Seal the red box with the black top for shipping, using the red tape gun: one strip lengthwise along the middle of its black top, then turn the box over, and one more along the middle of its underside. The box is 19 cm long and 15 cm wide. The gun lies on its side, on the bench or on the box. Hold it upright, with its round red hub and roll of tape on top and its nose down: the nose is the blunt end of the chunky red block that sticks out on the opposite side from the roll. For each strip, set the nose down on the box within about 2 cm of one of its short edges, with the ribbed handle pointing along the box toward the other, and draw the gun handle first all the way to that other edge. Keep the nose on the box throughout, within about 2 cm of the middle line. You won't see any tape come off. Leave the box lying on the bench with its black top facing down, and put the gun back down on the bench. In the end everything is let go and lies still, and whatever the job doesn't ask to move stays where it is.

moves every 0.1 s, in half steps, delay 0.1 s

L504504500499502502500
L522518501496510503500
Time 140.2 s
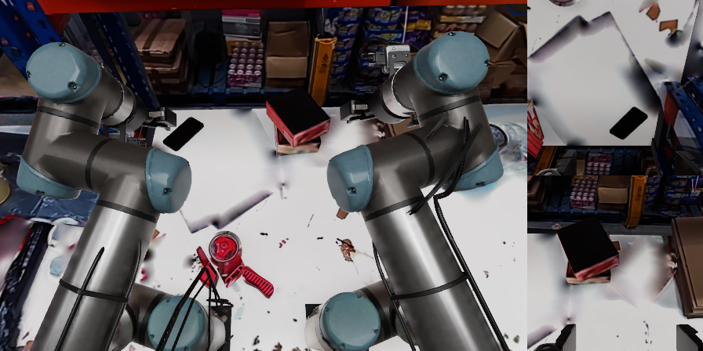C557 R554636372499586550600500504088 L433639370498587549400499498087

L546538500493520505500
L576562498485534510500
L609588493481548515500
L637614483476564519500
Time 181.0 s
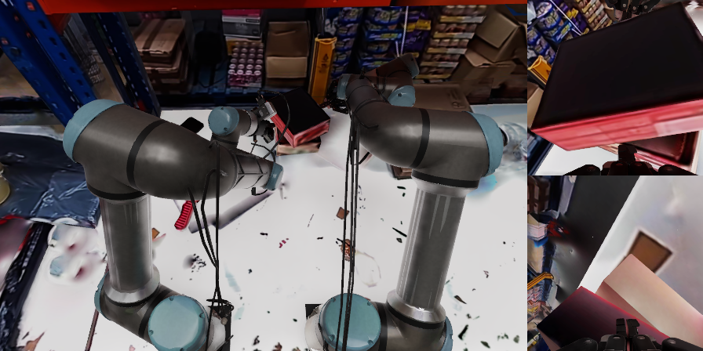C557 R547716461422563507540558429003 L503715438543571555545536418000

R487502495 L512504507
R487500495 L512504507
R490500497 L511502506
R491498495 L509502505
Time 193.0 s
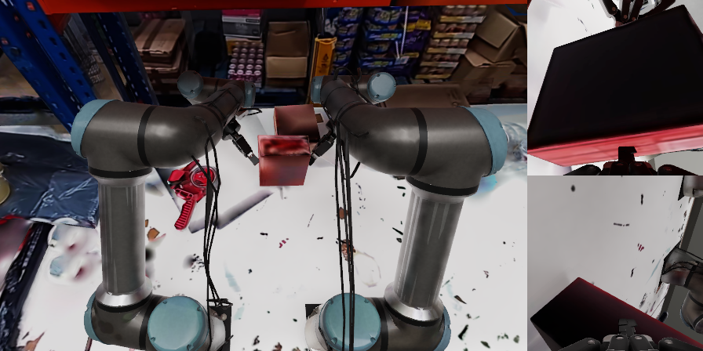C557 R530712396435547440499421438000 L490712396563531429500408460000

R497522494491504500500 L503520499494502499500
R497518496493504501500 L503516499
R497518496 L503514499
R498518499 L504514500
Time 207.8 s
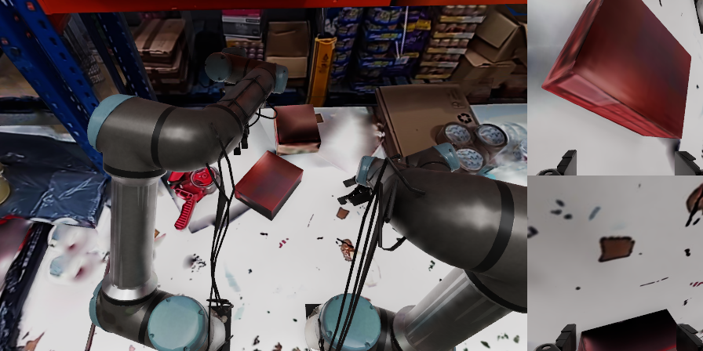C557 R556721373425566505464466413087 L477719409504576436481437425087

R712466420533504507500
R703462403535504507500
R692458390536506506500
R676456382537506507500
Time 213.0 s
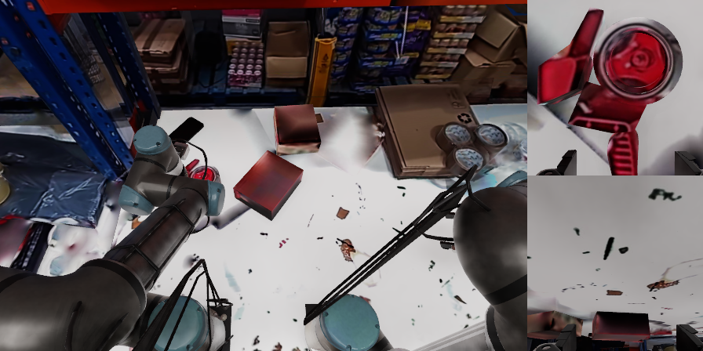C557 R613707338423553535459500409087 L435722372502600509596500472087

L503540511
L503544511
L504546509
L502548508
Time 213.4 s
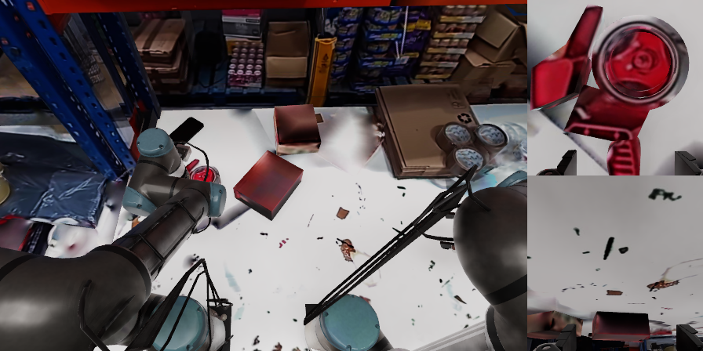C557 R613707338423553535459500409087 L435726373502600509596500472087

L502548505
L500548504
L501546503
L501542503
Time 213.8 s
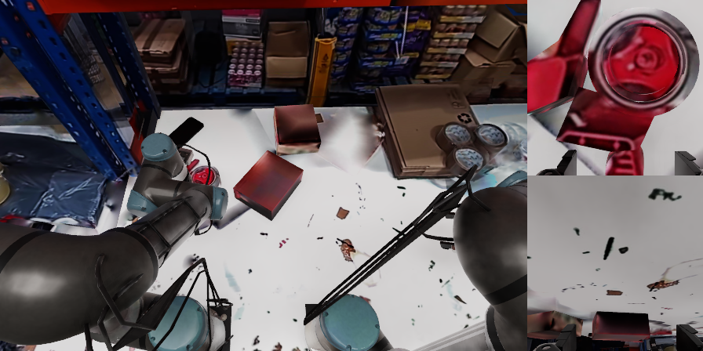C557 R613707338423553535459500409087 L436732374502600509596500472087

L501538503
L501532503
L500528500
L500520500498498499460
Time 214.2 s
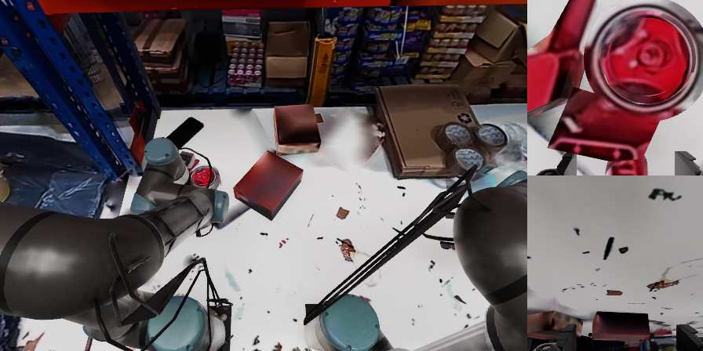C557 R613707338423553535459500409087 L436736374502600509596500472087

L500512500498498499460
L500508500498498499460
L500504500
L500502500500500500460
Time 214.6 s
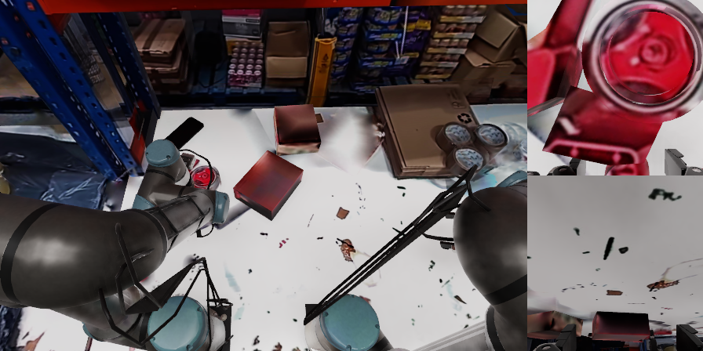C557 R613707338423553535459500409087 L436738374502600508596500473065

L499500502500500500460
L499500502500500500460
L499500502500500500460
L500500500500500500461
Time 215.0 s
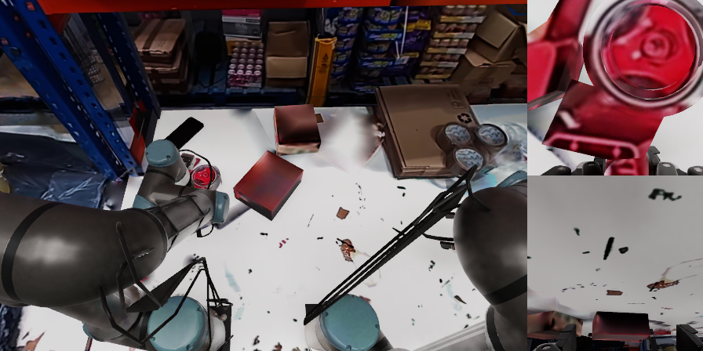C557 R613707338423553535459500409087 L436738374502600508596500473039

L500500500500500500461
L500500500500500500461
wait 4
L500488500
L500478500
L498468495497508496490
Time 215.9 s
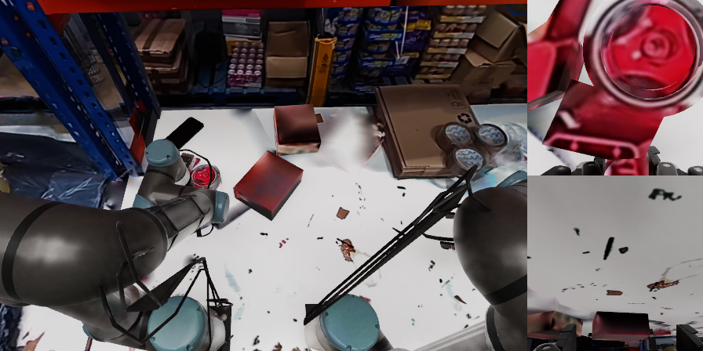C557 R613707338423553535459500409087 L436738374502600508596500473039

L499460493494516494490
L499458486488528489490
L497458480484538484490
L496458477480546482490
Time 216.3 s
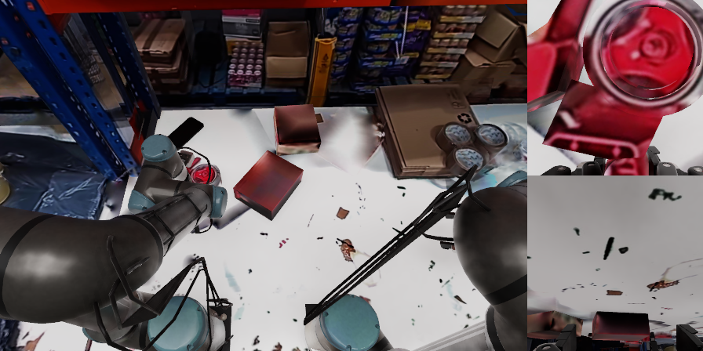C557 R613707338423553535459500409087 L436734373505600505594497467039

L495458475479550480490
L496458473477554479490
L495456472476554478490
L495456472476554478490
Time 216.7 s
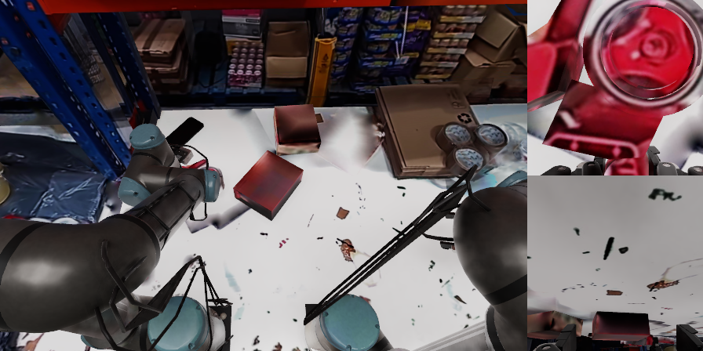C557 R613707338423553535459500409087 L435729370513599494585486450039

L495458472476554478490
L496458470476554478490
L496460470476554478490
L496460470476554478490
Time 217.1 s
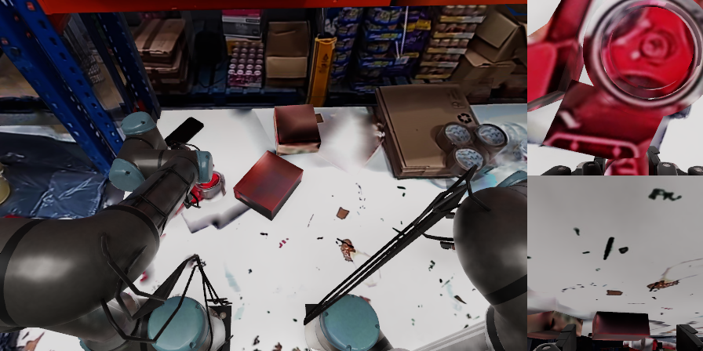C557 R613707338423553535459500409087 L434724367519596480570473434039

L495458472476554478490
L495458472477554476490
L493458471477554476490
L493458471476556478490
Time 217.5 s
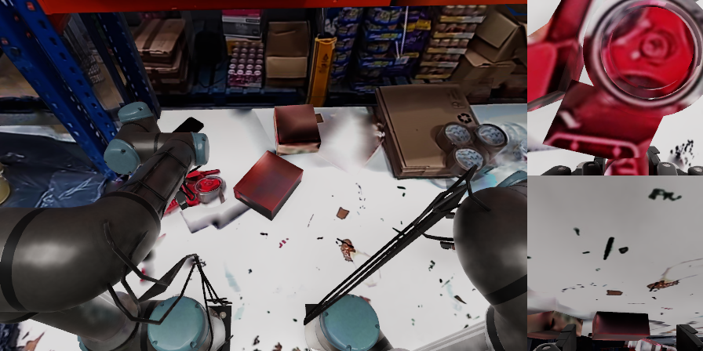C557 R613707338423553535459500409087 L434720363521592466551460423039

L493458471476556478490
L493458471476556478490
L493458471474556477490
L496468477480542482490
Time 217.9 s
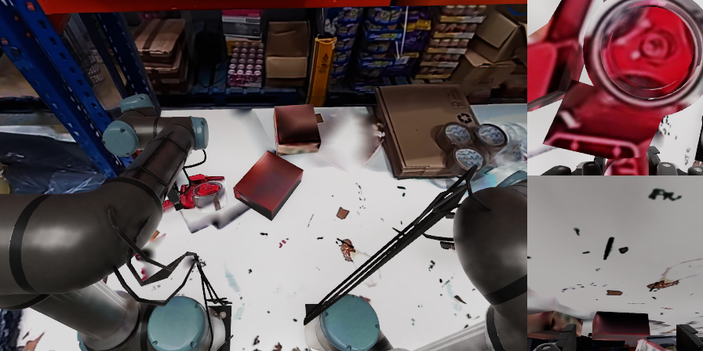C557 R613707338423553535459500409087 L433715360520586452528448419039

L497478485486528488490
L500488491492516493490
L500494496496508498490
hold
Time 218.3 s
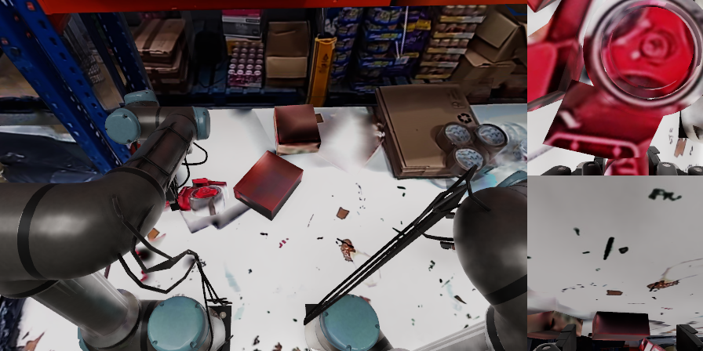C557 R613707338423553535459500409087 L432712358518581444513442420039

hold
hold
hold
hold
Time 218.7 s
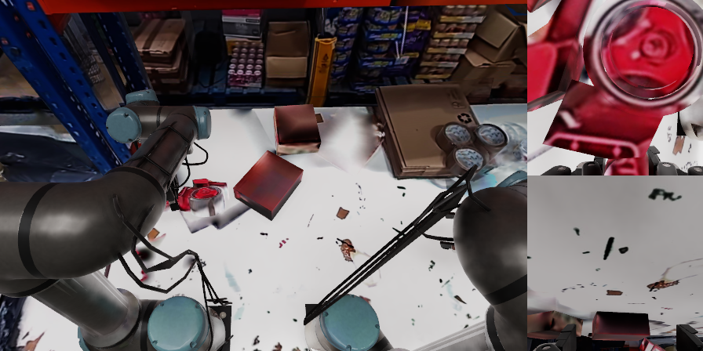C557 R613707338423553535459500409087 L432711357517581443512441420039

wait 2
L501500498497502501490
L506502494493514505490
L511504488486532513490
L517504482476554523490
L521498482467576532490
L524488490459598542490
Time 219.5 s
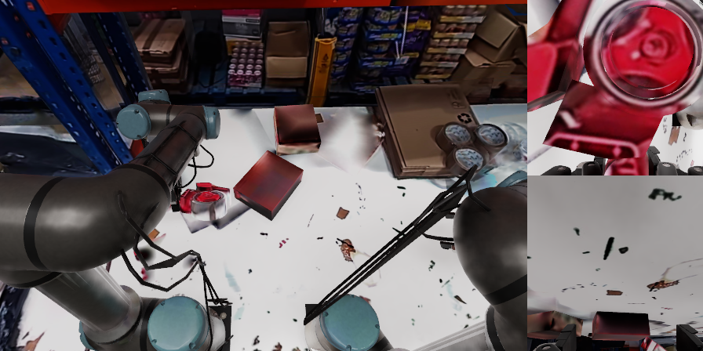C557 R613707338423553535459500409087 L433712356506578438506438422039

L527474505454618550490
L537458529452636558490
L554440559452650563490
L581426590452660567490
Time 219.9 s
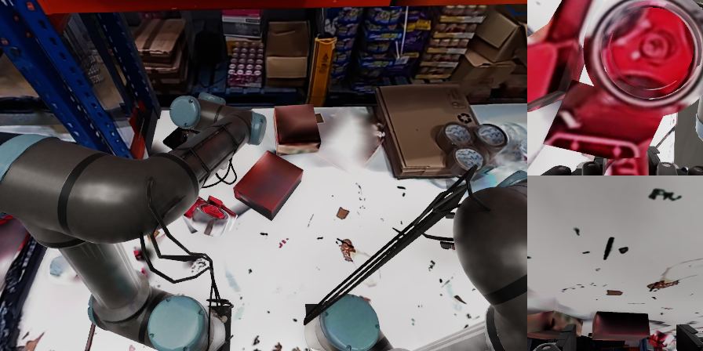C557 R613707338423553535459500409087 L437710356461563433487424437039

L615416615452666567490
L656410632454666568490
L694412637457662566490
L664434605469622549490
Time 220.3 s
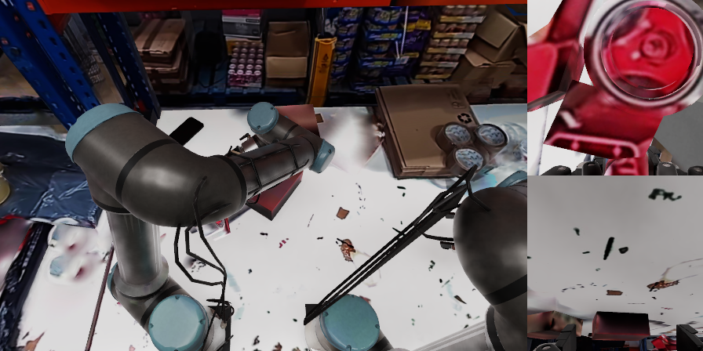C557 R613707338423553535459500409087 L448700368411533468477408467039

L684442593472614546490
L693452576476604544490
L700460563477600542490
L690468549480588537490
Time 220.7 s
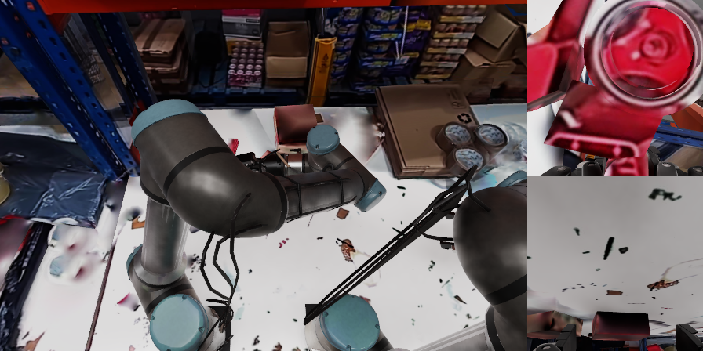C557 R613707338423553535459500409087 L470692380402512515486402489039

L654478531484568530490
L604486518489544519490
L561492508493526512490
L532496504496514507490
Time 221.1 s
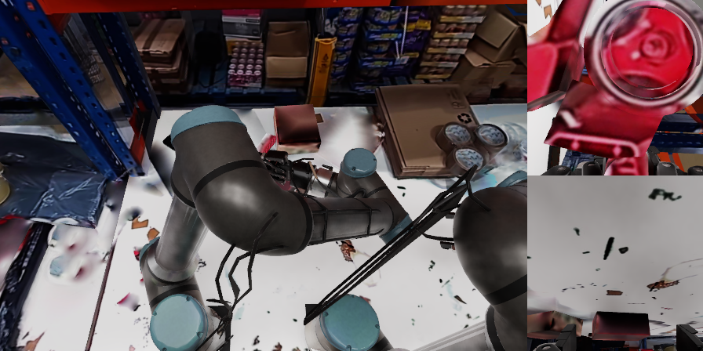C557 R613707338423553535459500409087 L489689385410502543497400499039

L515498501498506504490
L506500501
hold
hold
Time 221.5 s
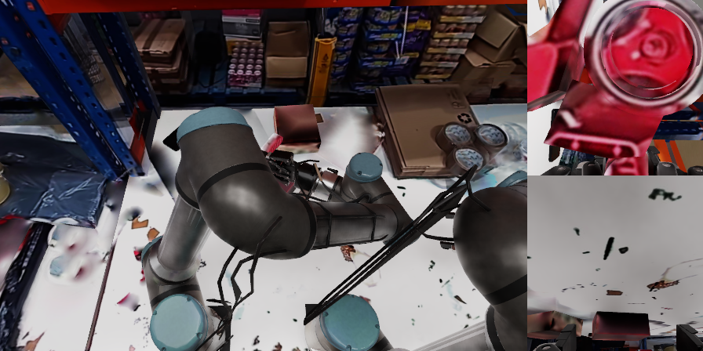C557 R613707338423553535459500409087 L492689385412501547499400500039

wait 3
L500508500
L501516498
L501520498
L502524496
L500526496
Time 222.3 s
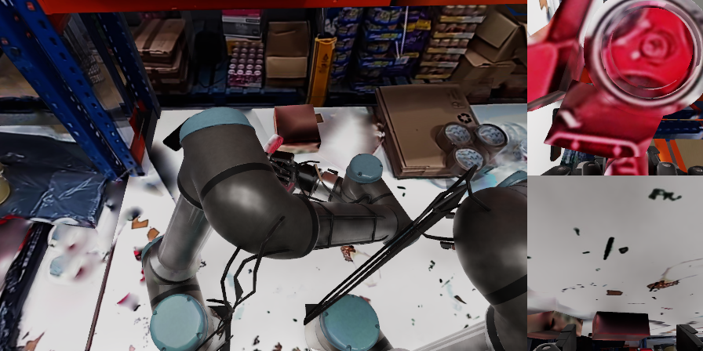C557 R613707338423553535459500409087 L492690386412501547499400500039

L502526496
L502524496
L501522498
L499520497502502501490
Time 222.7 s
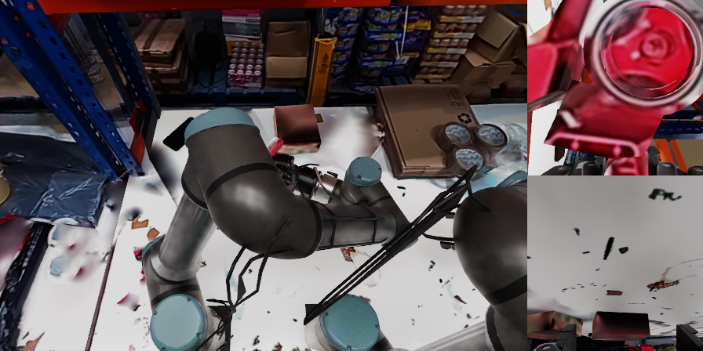C557 R613707338423553535459500409087 L493693385412501547499400500039

L499518497
L499516497
L501516498
L501514498
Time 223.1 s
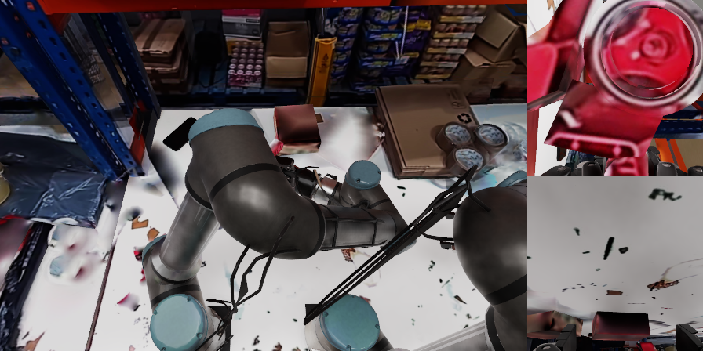C557 R613707338423553535459500409087 L493695385412500548500400500039

L500512500
L500510500
L498510499
L498510499
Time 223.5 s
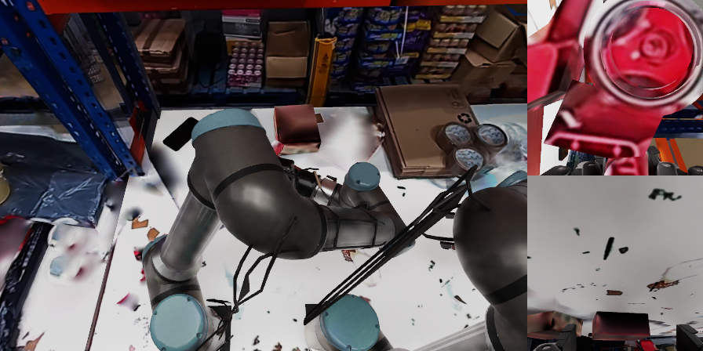C557 R613707338423553535459500409087 L493697385412500548500400499039

L498510499
L498510499
L500510500
L500510500
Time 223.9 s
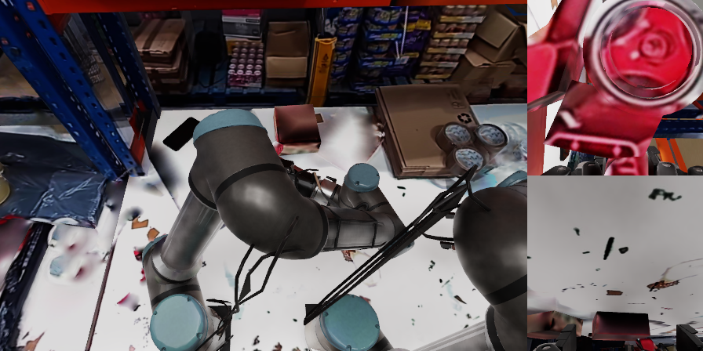C557 R613707338423553535459500409087 L493698385412500548500400499039

L500508500
L500508500
L500510500
L498510499
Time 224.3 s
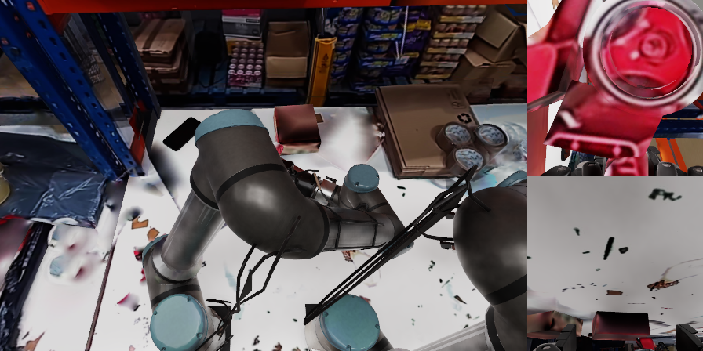C557 R613707338423553535459500409087 L493698385412500548500400499039

L498508499
L498508499
L500506500
L501506498
L501506498
L499506497
L499506497
L499506497
L499506497
L499506497
L499506497
L499504497
L499504497
L505504507
L512502516505498496490
L518502526
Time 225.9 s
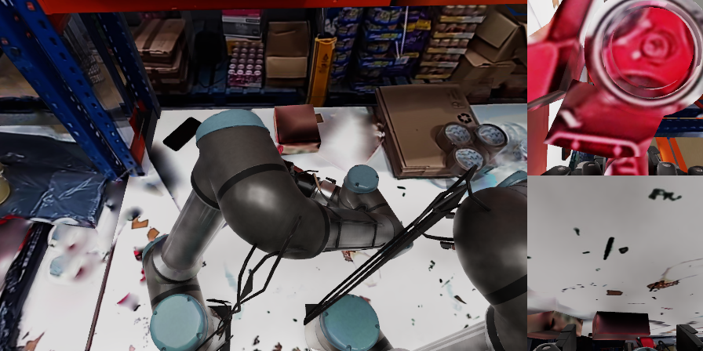C557 R613707338423553535459500409087 L493699385412500548500400500039

L523502533
L526500537
L526502539
L526502539
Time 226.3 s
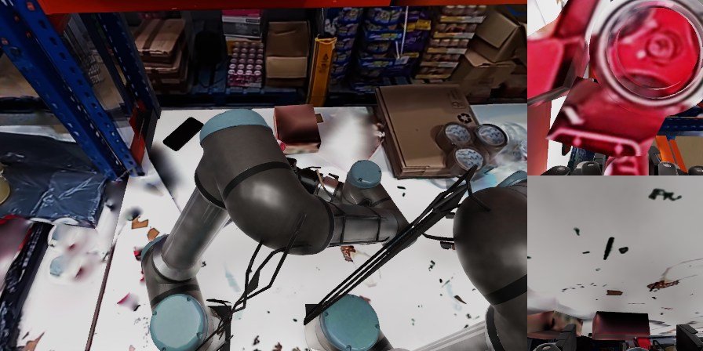C557 R613707338423553535459500409087 L495699389412500547499400498039

L526502539
L526502539
L526500539
L526500539
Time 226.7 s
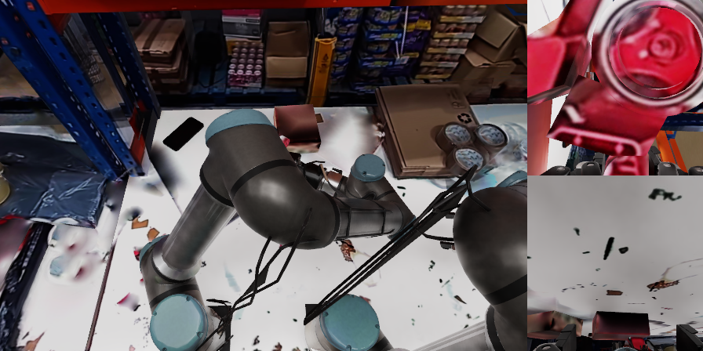C557 R613707338423553535459500409087 L499699393412500547499400498039

L526500539
L526500539
L526500539
L526500539
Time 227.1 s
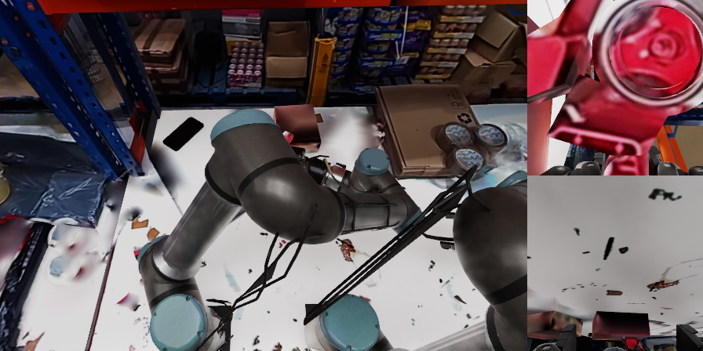C557 R613707338423553535459500409087 L502699398412500547498400498040

L526502539
L526502539
L526502539
L526500539
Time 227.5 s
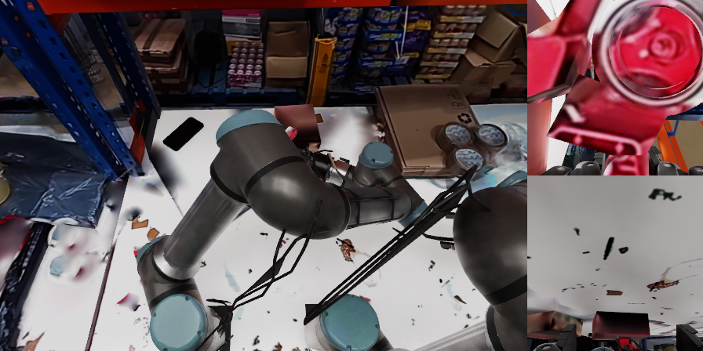C557 R613707338423553535459500409087 L505699402412500547499400498040

L526500539
L526500539
L526500539
L526500539
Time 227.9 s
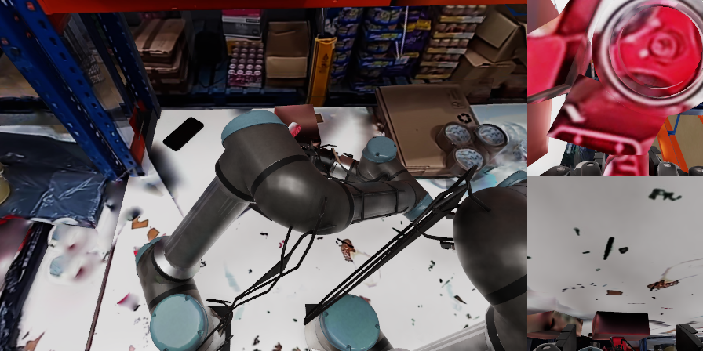C557 R613707338423553535459500409087 L508699407412500547498400498039

L526500539
L526500539
L526500539
L526502539
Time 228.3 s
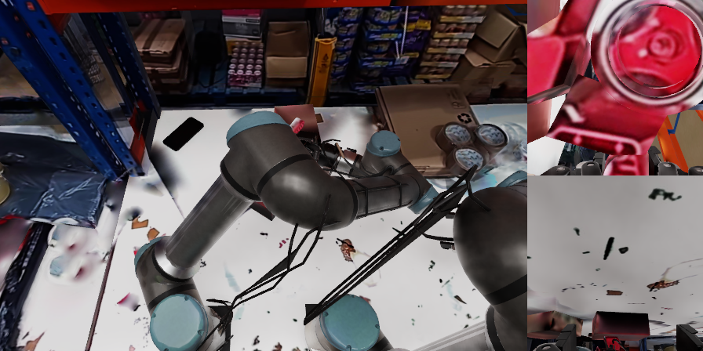C557 R613707338423553535459500409087 L512699412412500547498400498039

L526502539
L526502539
L526502539
L525500538
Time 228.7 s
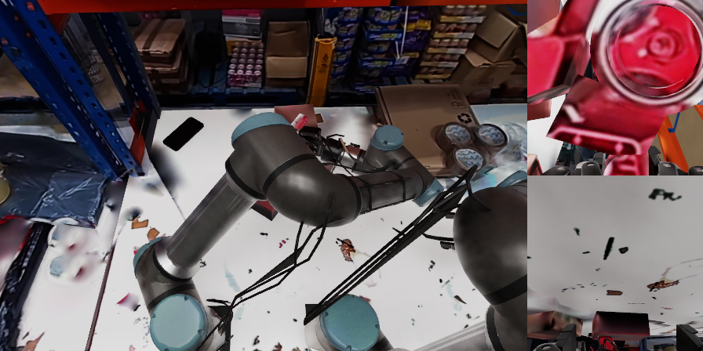C557 R613707338423553535459500409087 L515699416412500547498400498039

L523500537
L520500534
L520500531
L517500527
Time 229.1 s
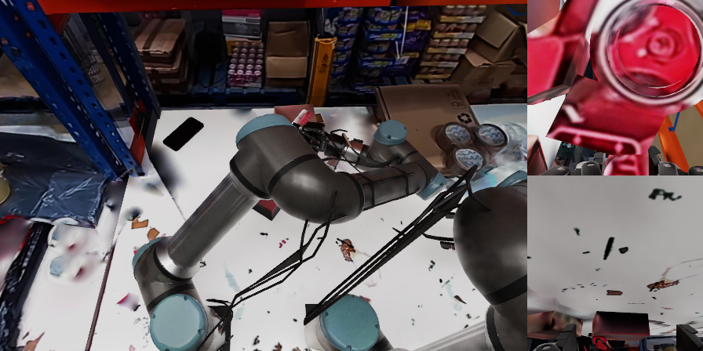C557 R613707338423553535459500409087 L518699421412500547498400498039

L514500524
L511490517
L508478511
L502468508498502499490
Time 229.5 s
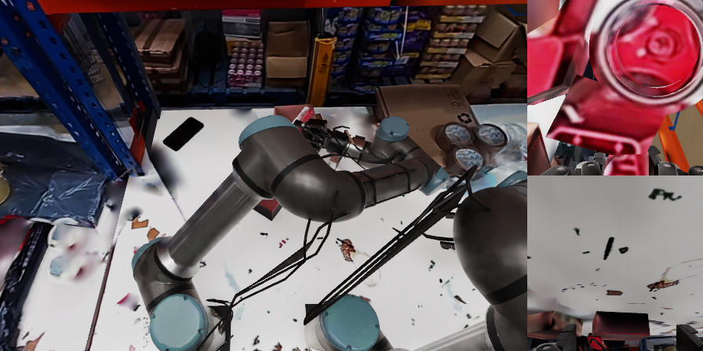C557 R613707338423553535459500409087 L520699423412500547498400498039

L499460506496504498490
L493458512488516489490
L488458518481524481490
L485462524476534473490
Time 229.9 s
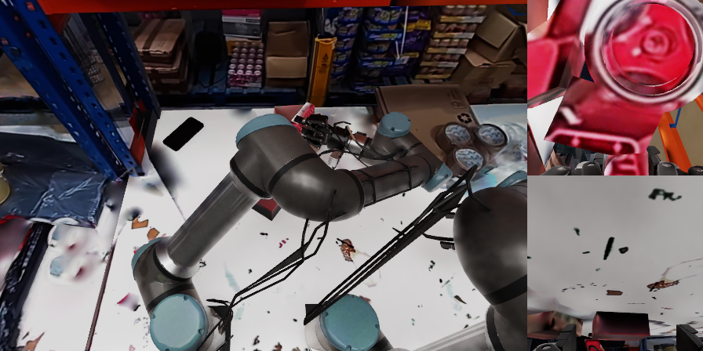C557 R613707338423553535459500409087 L520695425413503549497400500039

L484464525473540470490
L487470520478532477490
L491476513486522483490
L493482508493512492490
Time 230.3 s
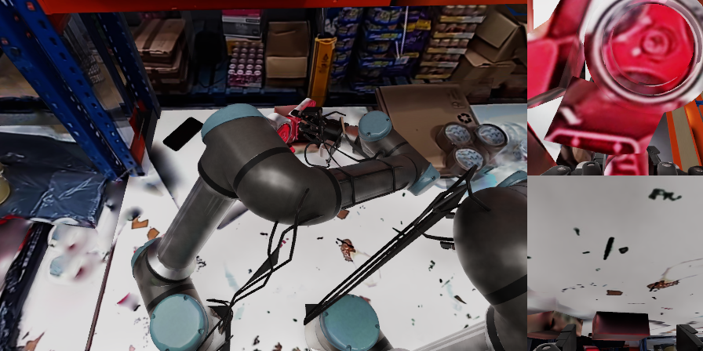C557 R613707338423553535459500409087 L518692427422518560487402512039

L495490504497506496490
L497494501
L497496501
hold
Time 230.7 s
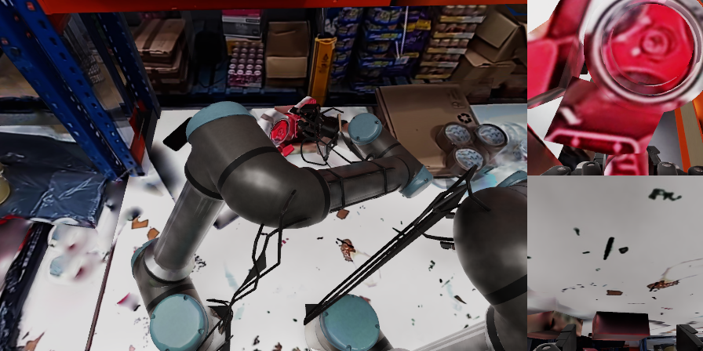C557 R613707338423553535459500409087 L518690428425521562485402515039

hold
hold
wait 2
L485502499499496497490
L442504494497486494490
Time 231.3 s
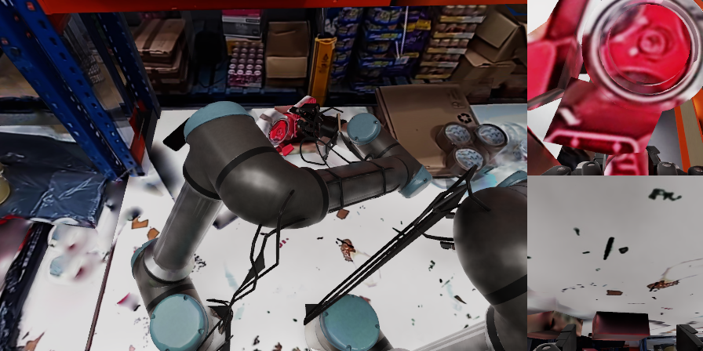C557 R613707338423553535459500409087 L517690428425521563485402515039

L375510482491472488490
L299518464484454480490
L227532436478436470490
L270528441480446473490
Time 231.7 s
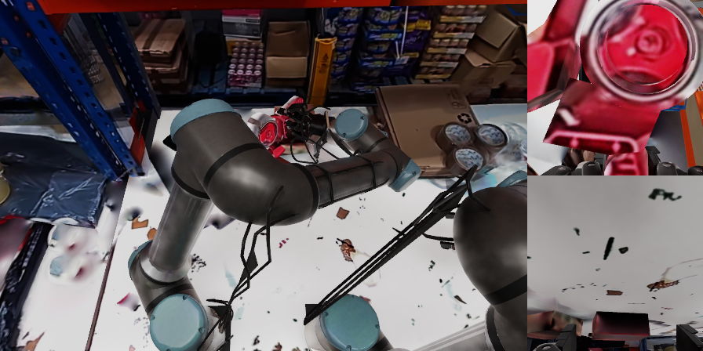C557 R613707338423553535459500409087 L504691426420526554479404516039

L237542410478436465490
L308534425483452473490
L271548389481440460490
L245566345477430446490
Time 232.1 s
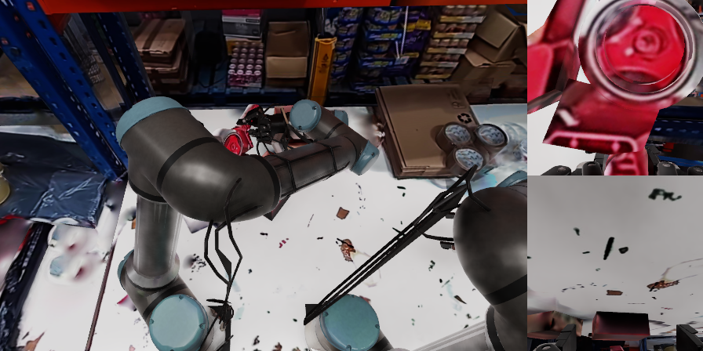C557 R613707338423553535459500409087 L474695418414541530463409516038

L291558366482442454490
L280574326481434439490
L347556367486452454490
L341572332487444440490
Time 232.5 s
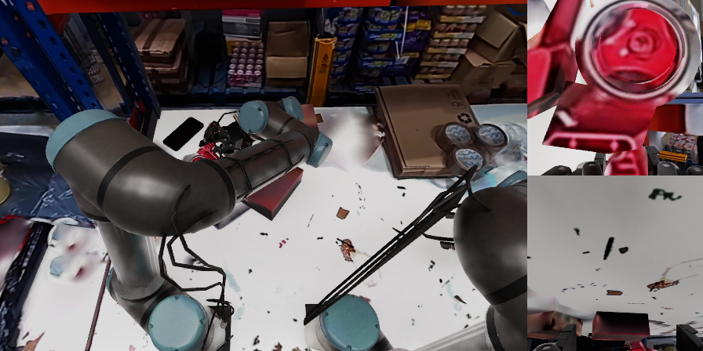C557 R613707338423553535459500409087 L447702401419559503441420511038

L348584301492440427490
L383572334494452440490
L396580314500450429490
L420582308506450421490
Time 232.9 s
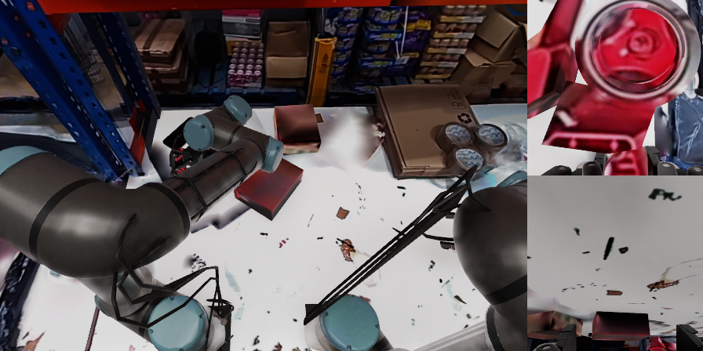C557 R613707338423553535459500409087 L428711380439577483422438498038

L439584303515450415490
L461580308522454414490
L483570329528460420490
L499558359531468430490
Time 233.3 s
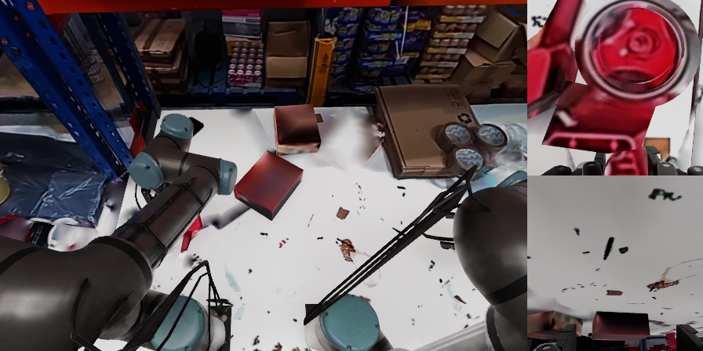C557 R613707338423553535459500409087 L419720356472593477408467478038

L509544391529474443490
L512530424525482459490
L510518453516490475490
L507510474510494485490
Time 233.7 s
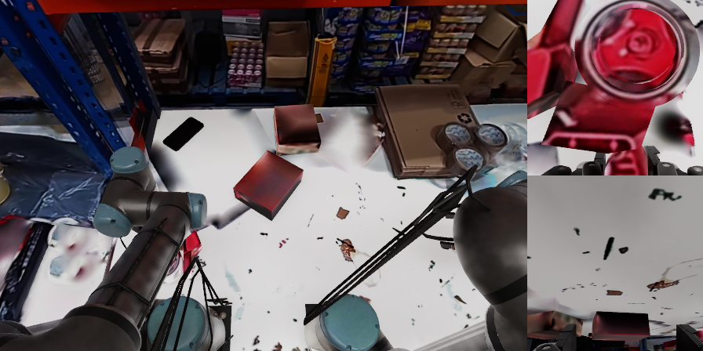C557 R613707338423553535459500409087 L419726342499599487407494464038

L504506489505498491490
L503504495
hold
hold
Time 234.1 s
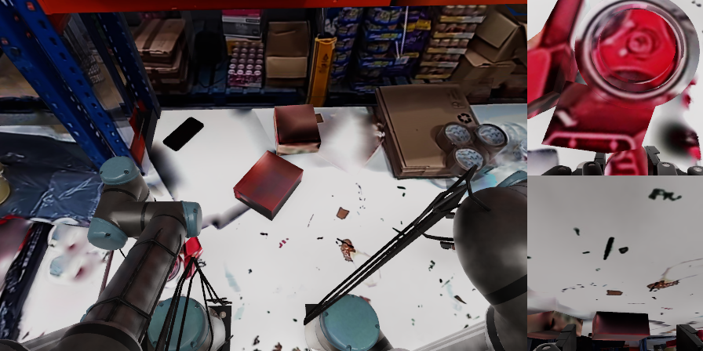C557 R613707338423553535459500409087 L420727339504599490407499462038

hold
hold
hold
hold
